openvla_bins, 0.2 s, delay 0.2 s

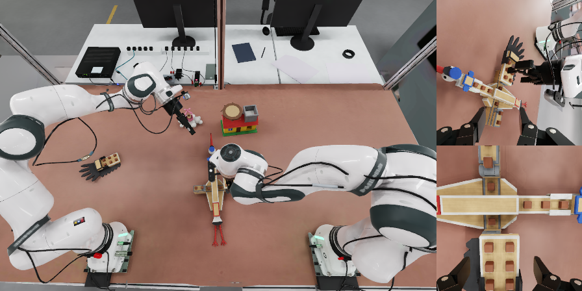R 52 168 950, 2 42 91, -8 -90 42, 83. L -124 -66 895, 57 78 28, 22 18 -96, 46. Camera 1046, -1 -44 -90

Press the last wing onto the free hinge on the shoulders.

128 128 129 128 128 129 241 85 137 143 140 111 139 239
